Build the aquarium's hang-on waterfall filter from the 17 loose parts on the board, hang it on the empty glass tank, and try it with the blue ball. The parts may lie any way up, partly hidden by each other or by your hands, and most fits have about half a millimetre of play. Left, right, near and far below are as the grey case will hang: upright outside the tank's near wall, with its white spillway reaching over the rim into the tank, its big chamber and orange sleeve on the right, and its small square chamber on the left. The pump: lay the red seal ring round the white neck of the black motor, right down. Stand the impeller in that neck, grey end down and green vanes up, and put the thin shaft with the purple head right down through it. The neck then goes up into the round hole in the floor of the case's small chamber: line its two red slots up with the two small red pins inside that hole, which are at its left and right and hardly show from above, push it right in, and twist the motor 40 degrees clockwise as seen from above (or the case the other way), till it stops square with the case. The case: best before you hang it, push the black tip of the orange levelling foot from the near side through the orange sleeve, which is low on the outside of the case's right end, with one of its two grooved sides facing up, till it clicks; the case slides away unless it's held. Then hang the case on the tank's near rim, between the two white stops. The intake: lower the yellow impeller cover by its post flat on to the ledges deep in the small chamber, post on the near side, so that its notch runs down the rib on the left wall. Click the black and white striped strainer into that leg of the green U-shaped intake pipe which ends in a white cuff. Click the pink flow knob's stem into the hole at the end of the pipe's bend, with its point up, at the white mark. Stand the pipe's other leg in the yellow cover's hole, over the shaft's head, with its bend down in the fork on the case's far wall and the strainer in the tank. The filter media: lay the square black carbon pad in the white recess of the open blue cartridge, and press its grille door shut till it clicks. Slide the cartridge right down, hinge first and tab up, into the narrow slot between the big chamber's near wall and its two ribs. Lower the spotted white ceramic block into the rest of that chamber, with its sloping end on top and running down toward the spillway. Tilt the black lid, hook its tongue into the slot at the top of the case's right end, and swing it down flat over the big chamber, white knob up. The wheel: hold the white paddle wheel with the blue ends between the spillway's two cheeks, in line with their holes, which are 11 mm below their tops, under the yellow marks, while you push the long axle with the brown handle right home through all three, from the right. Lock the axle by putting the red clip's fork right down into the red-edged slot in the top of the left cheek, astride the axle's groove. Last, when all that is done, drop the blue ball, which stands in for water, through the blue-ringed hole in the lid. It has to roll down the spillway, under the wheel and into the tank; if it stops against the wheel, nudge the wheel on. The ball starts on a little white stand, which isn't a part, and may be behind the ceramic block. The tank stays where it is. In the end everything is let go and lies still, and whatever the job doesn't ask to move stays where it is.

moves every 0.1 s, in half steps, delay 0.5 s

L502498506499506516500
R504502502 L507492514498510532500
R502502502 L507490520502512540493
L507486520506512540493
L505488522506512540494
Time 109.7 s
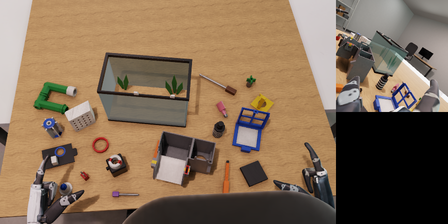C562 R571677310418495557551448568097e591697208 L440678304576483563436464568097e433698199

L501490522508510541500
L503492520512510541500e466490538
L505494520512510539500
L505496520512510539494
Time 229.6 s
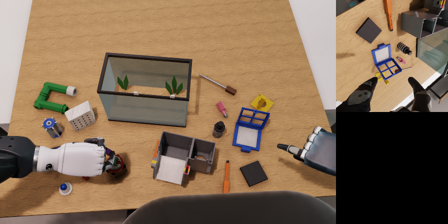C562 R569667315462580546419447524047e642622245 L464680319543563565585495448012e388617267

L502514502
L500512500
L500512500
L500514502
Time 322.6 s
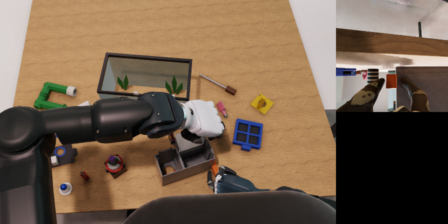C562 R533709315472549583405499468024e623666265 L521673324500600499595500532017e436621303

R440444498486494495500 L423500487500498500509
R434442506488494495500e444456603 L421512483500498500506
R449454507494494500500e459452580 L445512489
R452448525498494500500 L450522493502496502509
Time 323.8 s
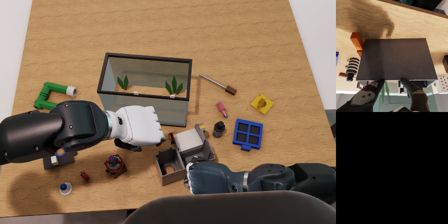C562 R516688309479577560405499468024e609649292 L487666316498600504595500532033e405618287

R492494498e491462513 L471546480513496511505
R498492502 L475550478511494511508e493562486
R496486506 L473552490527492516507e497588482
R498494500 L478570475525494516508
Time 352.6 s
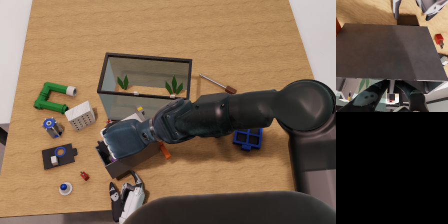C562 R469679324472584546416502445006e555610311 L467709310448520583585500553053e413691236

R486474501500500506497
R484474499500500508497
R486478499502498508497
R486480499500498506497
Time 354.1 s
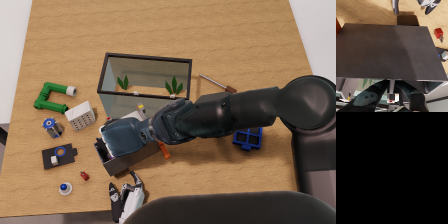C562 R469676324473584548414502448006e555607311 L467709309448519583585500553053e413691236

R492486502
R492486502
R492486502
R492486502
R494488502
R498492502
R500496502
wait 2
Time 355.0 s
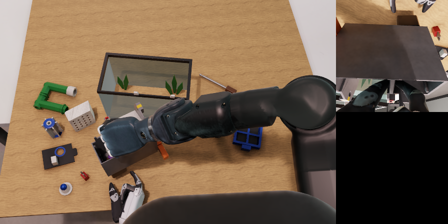C562 R469675324472583547414500448006e555607311 L467709309448519583585500553053e413691236

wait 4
L500496502498500500500
L498490504
L496486506496500500500
L496486508
L495482510
L495484510
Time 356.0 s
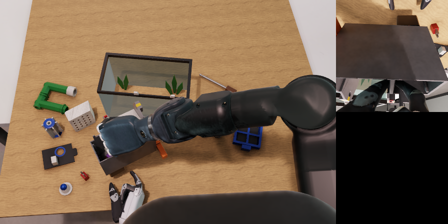C562 R468674324471583548414499448006e556606311 L467708309448519583585500553053e413691236

L496488508498500500500
L493492510
L493492514e496496502
L491494517
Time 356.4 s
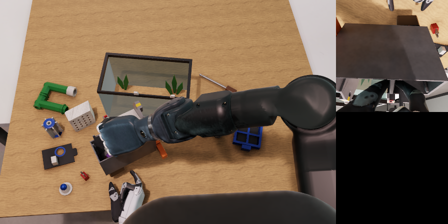C562 R468673324471583548414499449006e556606311 L467706309448521583585502553053e412691237

L493496514498502500500
L493500514
L491498515
L491500515
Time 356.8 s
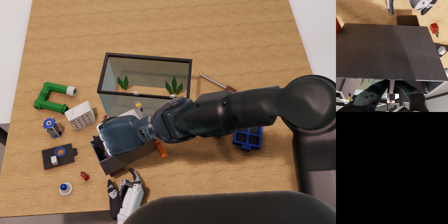C562 R468673324471583548414499449006e556606311 L466704311448522583585502553053e412690238

L491502515
L495502512
L498500508
L500500504
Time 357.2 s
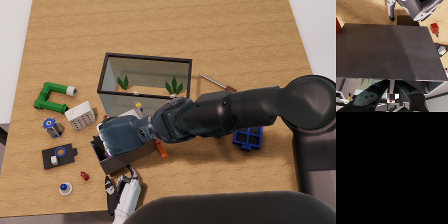C562 R468673324471583548414499449006e556606311 L465704313448522582585503553053e411689239

hold
hold
L502500504
L502500504
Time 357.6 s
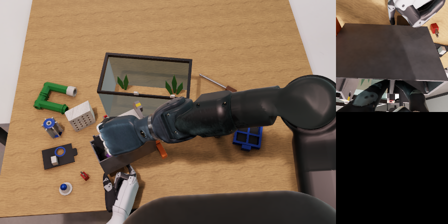C562 R468673324471583548414499449006e556606311 L463704315448522582585503553053e410688240

hold
L500500502500500500460
L500500502500500500460
L500500502500498500460
L500500502500498500460
L500500502500500500460
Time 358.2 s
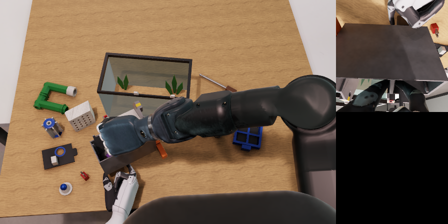C562 R468673324471583548414499449006e556606311 L463704315448522583585503553053e409688240

hold
hold
hold
hold
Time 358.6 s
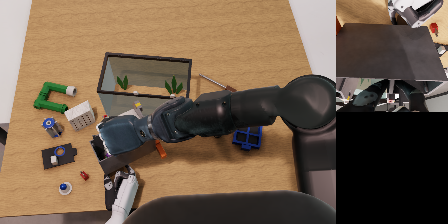C562 R468673324471583548414499449006e556606311 L463704315448522583585503553044e409688240

L502500498500504500490
L502502498498506500490
L500500498498508500490
L500500498500508500490
L498500498500508500490
L500500500500508500490
L498500500500508500490
L498500500500508500490
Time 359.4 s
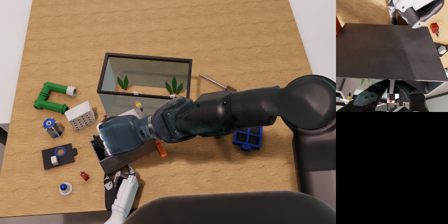C562 R468673324471583548414499449006e556606311 L463704315450522583586503551044e409687240

L498500500500508500490e481480511
L498500500500508500490e481480513
hold
hold
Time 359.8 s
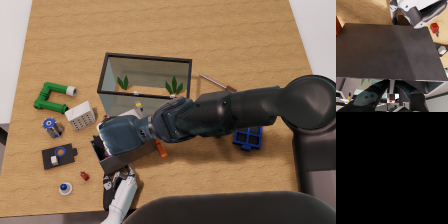C562 R468673324471583548414499449006e556606311 L463704315454523586588503547044e406685240

hold
hold
L502500498500500500520
L502500498500500500520
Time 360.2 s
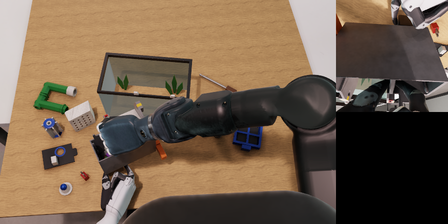C562 R468673324471583548414499449006e556606311 L463704315458523588591502542044e403682241

L500500498500500500516
L500500500500500500506
hold
hold
hold
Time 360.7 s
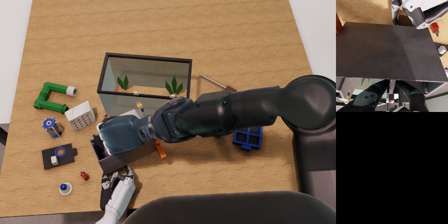C562 R468673324471583548414499449006e556606311 L463704315459523588591503542049e403681242

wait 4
L507496484498500500500
L514494471494500498500
L514492469494500496500
L507496478
L505498482496498500500
L505498482
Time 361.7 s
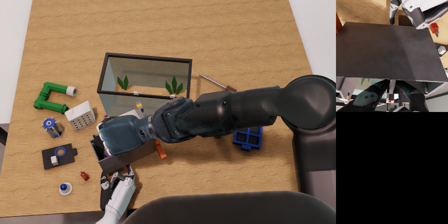C562 R468673324471583548414499449006e556606311 L463704315459523588591503541055e403681241

L507496482496500498500
L505498484
L503498484496498498500
L503498484
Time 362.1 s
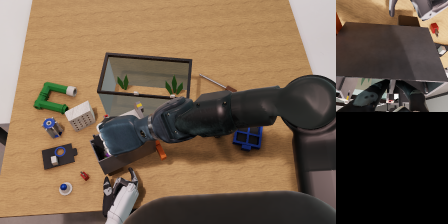C562 R468673324471583548414499449006e556606311 L466703311460526588591502541055e403682240

L505500486
L502502492
L500502496
hold
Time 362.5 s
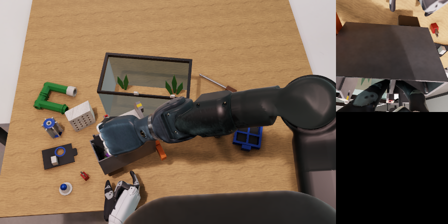C562 R468673324471583548414499449006e556606311 L467702308460528587591502541056e404683240

hold
hold
hold
hold
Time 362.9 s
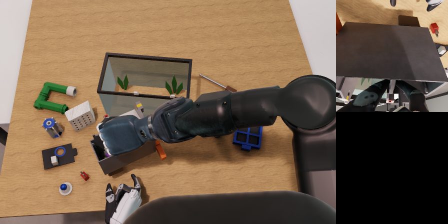C562 R468673324471583548414499449006e556606311 L468702306460530587591502541056e404684239

hold
hold
hold
L471500490494500496500
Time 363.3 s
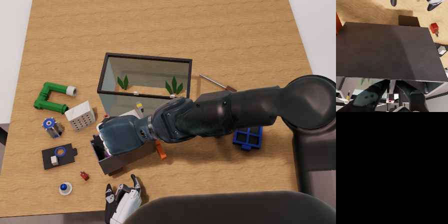C562 R468673324471583548414499449006e556606311 L468702306460530587591502541056e403683238

L443500481489500489500
L423504475487498491500
L417504481487496491500
L417504487485498489500
Re492488498 L414500493487498491500e445424453
Re490486495 L414488495487496491496e449420451
R496494500 L414484491483494489500
R494490500 L418478493485496489500
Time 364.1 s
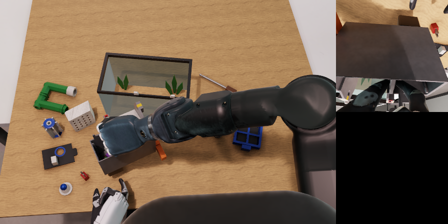C562 R468673324471583548414499449006e555606311 L458702302462539584591498542056e395675234

R495472476502516500497 L422450497483496485500e460382469
R497452454502532500497 L420430499479496483500e464358470
R501444454502528500497 L440416500483498485500
R504448474504522500497 L456416501485498489500
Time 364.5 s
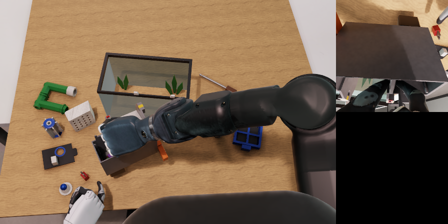C562 R469674324471583547414500449006e555605310 L444702300466552578590494543056e385660226

R510458497506524498497 L472420504489500489500
R513460509504524500497e510492499 L486418507491500491500e503402490
R513460515504524500497e516502503 L496418506489500491500e509408491
R517468523502526502497 L504422502489500489500
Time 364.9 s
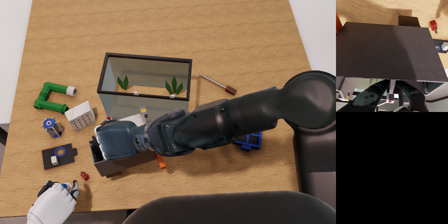C562 R468669319479584551407500462006e554601309 L431693299473568568587488547056e377638222

R526476536502526500497 L506424502489500491500
R525472544502524500497 L515416509491500491500
R525466552504526502497e520506503 L519416511493500492500
R518472561506520502497e523522509 L525418522495500490500
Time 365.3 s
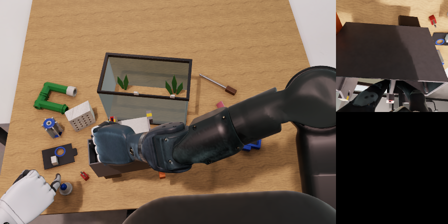C562 R470661317489583555403502478006e553596308 L427679299480578559585484550056e376616221

R516492565502512502497 L526422530493498490500
R520506563500510500497 L530424536497500490500
R516510559500508500497 L524446530504502492500
R509510553e515536511 L515470519508502494500
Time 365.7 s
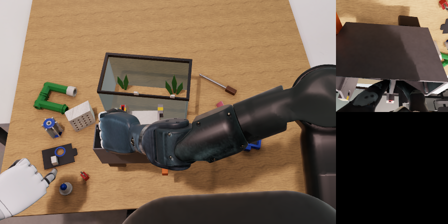C562 R475657322500582557400504495006e555595308 L430666298487586549583482553056e379603220

R507512547e513540511 L506488506
R508514529 L502494502
R509514523 L502494502
R505508522 L502496502
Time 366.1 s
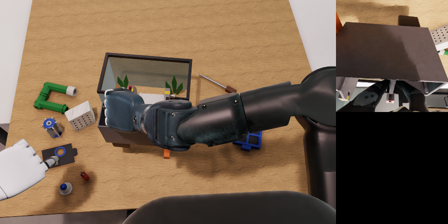C562 R477655333504582558400504502006e558598309 L434654302492591541581482556056e378604221

R505506524 L502496500
R505506520 L500496500
R503506518e506520504 L500496502
R503506518e506520504 L500496502
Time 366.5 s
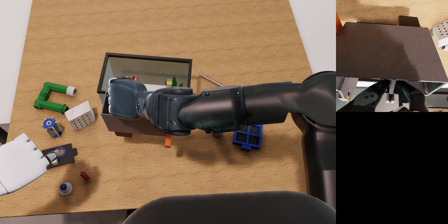C562 R478657340505582558400503503006e559603310 L435652303493590544581480555056e378607222

R503510518 L502496502
R503510514 L502496502
R502504508 L502496502
L502496502
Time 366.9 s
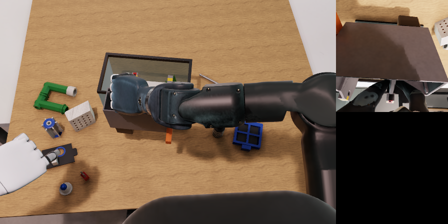C562 R478658343504581558400503503006e560605310 L435652303493590544581480555056e378606222

L502496502
L502496500
hold
hold
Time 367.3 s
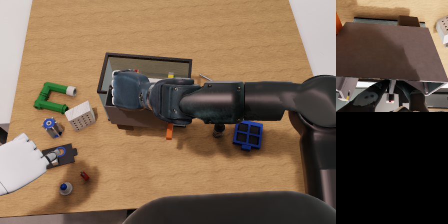C562 R479659346505582557400503504006e560607311 L435652303493590544581480555056e378606222

hold
hold
hold
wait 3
R500504502
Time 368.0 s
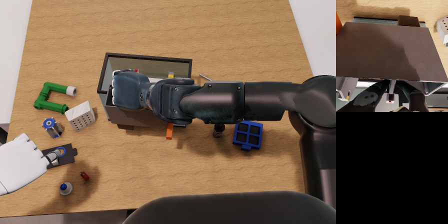C562 R479659346505581558400503503006e560607311 L436652303493590543581480555056e378607222

R502510506
R502510506
R502512504
R500514504
R500512504
R500508502
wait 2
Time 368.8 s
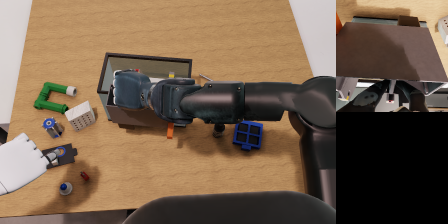C562 R479660347504581558400503503006e560608311 L435652303493590543581479555055e378606222

hold
hold
hold
hold
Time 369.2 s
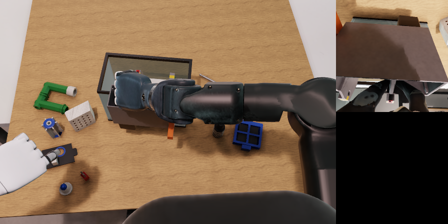C562 R479662348505581558400503503006e560609311 L435652303493590543581479555055e378606222

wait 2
R500502500
R500506500
R500508500
R500510500
R500512500
R500510500
R500510500
R500510500
R500510500
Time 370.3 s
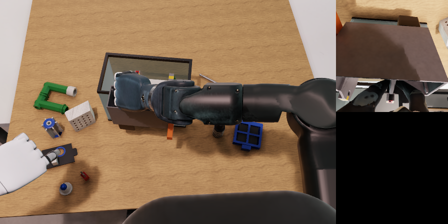C562 R479663348504581558400503503006e560610312 L435652303493590543581479555055e378606222

R500500500
R500500500
hold
hold
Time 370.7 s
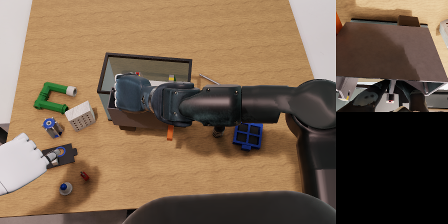C562 R479665348504581558400503503006e560611312 L435652303493590543581479555055e378606222

R502500498
R502500498
R502500498
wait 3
R502504498
R502506500
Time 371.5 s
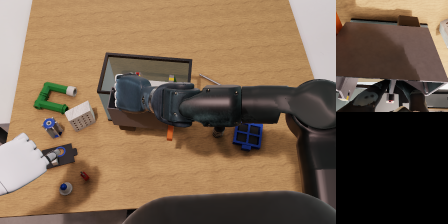C562 R479665348504581558400503503006e560611312 L435652303493590543581479555055e378606222

R502508500
R502510498
R500500500
hold
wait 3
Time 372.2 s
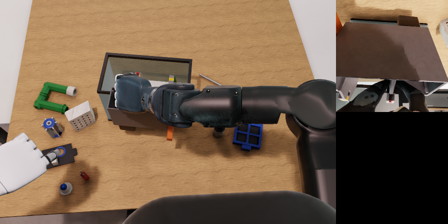C562 R479665348504581558400503504006e560611312 L435652303493590543581479555055e378606222

R500500500502500500525
R500500500502500500525
R500502498500500500515
R504510498498500498505
R504510498
R504510496
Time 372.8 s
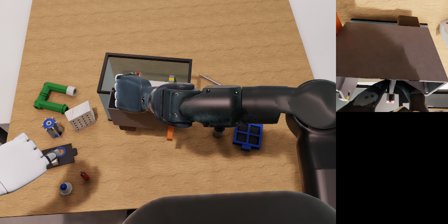C562 R479665348504581558400503504008e560611312 L435652303493590543581479555055e378606222

R504510496
R504512496
R504512496
R504512496
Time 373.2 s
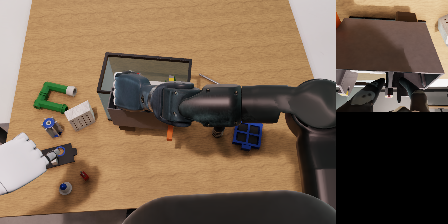C562 R478663348504581559400502504022e560610311 L435652303493590543581479555055e378606222

R506512498
R504512496
R504510498
R504510498
R504510498
R504510496
R504508496
R504506498
R504506500
R502506500
R502506498
R504506498
R502506498
R504508498
R504506500
R504506500
R504506498
R502506498
R502506500
R502506498
R502508498
R504508498
R507470490
R509434485
R522446469506502498506
R537484454510504499506
R546518439508504496505e538524502
R534520460e528536506
R534532460500502498506
R549536457504506498506
R556536443504504498505e534552504
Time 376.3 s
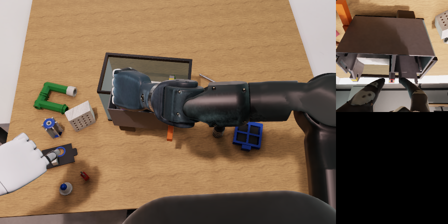C562 R480655343504580560400501505023e562605311 L435652303493590543581479555055e378606222

R538526462e526558504
R542540468500502500506
R556546469504506498506
R567552460502506496505
